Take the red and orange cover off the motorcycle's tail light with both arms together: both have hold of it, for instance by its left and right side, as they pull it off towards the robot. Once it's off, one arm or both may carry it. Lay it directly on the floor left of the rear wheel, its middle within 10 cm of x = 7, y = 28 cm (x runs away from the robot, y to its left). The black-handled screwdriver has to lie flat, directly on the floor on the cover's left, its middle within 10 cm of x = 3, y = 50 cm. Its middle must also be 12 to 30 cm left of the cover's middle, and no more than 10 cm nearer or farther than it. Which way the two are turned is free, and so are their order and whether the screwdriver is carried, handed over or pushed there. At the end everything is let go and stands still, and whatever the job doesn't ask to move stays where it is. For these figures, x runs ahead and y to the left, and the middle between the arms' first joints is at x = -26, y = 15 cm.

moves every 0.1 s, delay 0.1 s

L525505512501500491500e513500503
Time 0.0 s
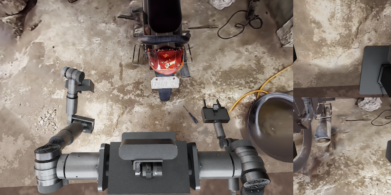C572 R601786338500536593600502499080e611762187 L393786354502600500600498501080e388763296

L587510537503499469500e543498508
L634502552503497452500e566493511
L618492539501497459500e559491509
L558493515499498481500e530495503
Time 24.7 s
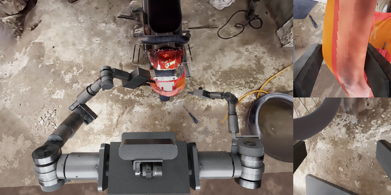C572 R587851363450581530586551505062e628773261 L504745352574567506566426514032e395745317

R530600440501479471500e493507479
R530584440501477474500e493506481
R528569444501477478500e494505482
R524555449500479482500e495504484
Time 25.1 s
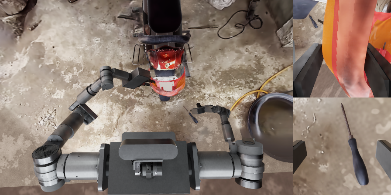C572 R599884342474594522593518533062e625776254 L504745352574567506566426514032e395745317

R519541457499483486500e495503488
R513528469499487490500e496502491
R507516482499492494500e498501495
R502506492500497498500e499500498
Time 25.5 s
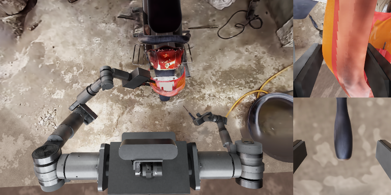C572 R607900326489598517584500554062e624777249 L504745352574567506566426514032e395745317

R500501498
hold
hold
hold
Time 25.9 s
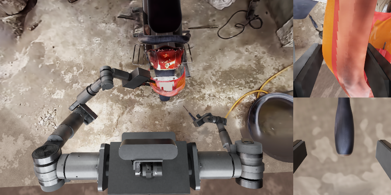C572 R607900326489598517584500555062e623777249 L504745352574567506566426514032e395745316

L498504500e498501499
L490514500500502501490e492505495
L480527498500505502490e483510490
L470539496499506503490e475515485
L461549494498507503490e468518479
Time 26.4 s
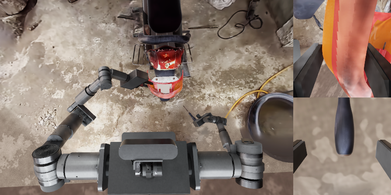C572 R607900326489598517584500555062e623777249 L499752351573568502568427509032e390748314

L454556490498509503490e462519474
L448559485498509502490e458518470
L444559480498509501490e455516466
L442557476498510501490e455513464
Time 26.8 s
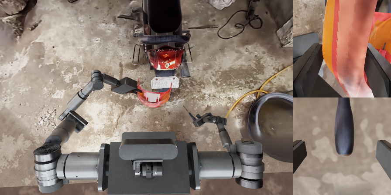C572 R607900326489598517584500555062e623777249 L481774346571570491570429500032e375755303

L443553473498510500490e457509464
L445546472498508499490e459506465
L449540472499507499490e463502467
L455533474500507499490e468499471
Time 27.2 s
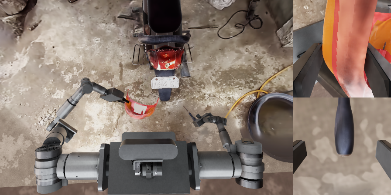C572 R607900326489598517584500555062e623777249 L459793335570569480568428489032e359758289

L462526478499505499490e474498476
L472518483499503499490e481497482
L483510490e488498489
L493504496e495499496
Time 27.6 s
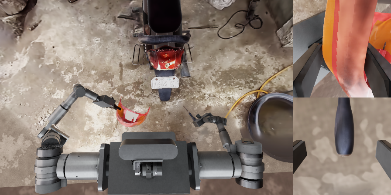C572 R607900326489598517584500555062e623777249 L445802327569567475566426485032e349758281

L498501499
hold
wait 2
L502504503e502501500
L506514511501496498490e506506497
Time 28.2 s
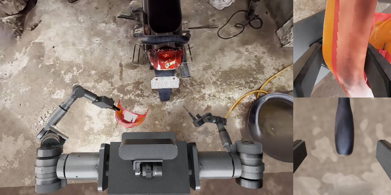C572 R607900326489598517584500555062e623777249 L444803326569567474566426485032e349758279

L510528521502491496490e510511492
L512544526502487496490e516516487
L511559530502484497490e521520484
L507573527502482498490e525522481
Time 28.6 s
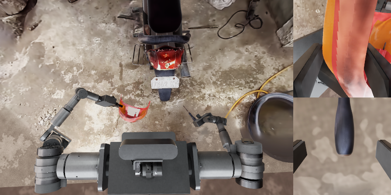C572 R607900326489598517584500555062e623777249 L448820339576565491564424493032e354764275

L501585521503481500490e528523477
L494594509503482503490e530523475
L489597496502484506490e531521474
L485596482502486509490e530519474
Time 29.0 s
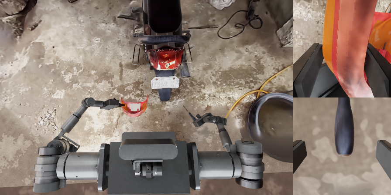C572 R607900326489598517584500555062e623777249 L445853346574567513567426503032e364771267

L484589471501488510490e528516474
L484579462500491510490e525513476
L487564461500494509490e521510479
L491546466500496507490e516507484
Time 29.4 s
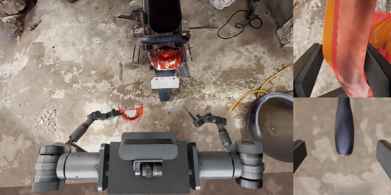C572 R607900326489598517584500555062e623777249 L437888336560576526576436512032e374777258

L496526478500498504490e510504490
L499510490e504502496
L500502497
hold
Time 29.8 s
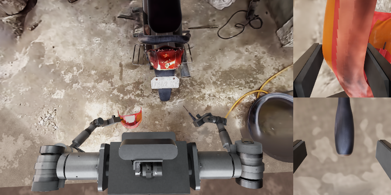C572 R607900326489598517584500555062e623777249 L435898327555579527579440514032e378779254

hold
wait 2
R501506500500500500493 L500503500
R502512500500499500493 L500506500
R501513500 L500506500
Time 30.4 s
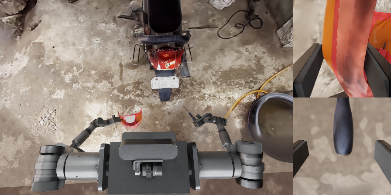C572 R607902325489598517583500555057e623777250 L435899327555579527579440514032e378779254

R500513502500500500492 L500506501
R500514502500500500492 L499507501
R499510501 L500505502
R498507501 L500506501
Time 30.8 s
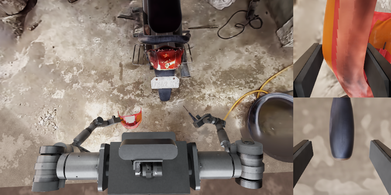C572 R608908325489598517583500556050e620778254 L435902327555579527579440514032e380779257

R498508502 L499508501
R498509502 L499505501500499500537
R498508502 L501501502500499500538
R498508502 L501500500500500500528
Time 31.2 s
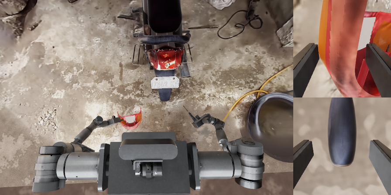C572 R608911326489598517583500556050e617778257 L435904328555579528579440515052e383779260

R498508502
R498505502 L497496499
R498503502 L493491497
R499502502 L491489495
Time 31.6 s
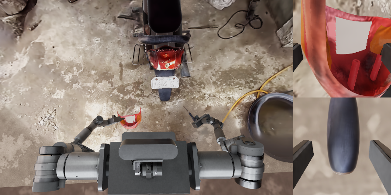C572 R607914326489598517583500556050e614778261 L434901329555578529578440515069e381779258

R499502501 L490490493
R499502501 L491491494
R499502501 L492492495
R499502501 L493492496
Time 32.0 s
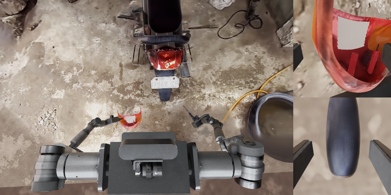C572 R607915326489598517583500556050e613778262 L431897327555578529578440515069e376778253

R499502501500500500495 L494493496500500500494
R499502501500500500495 L494494496500500500494
L495494496
R499501501 L495495497
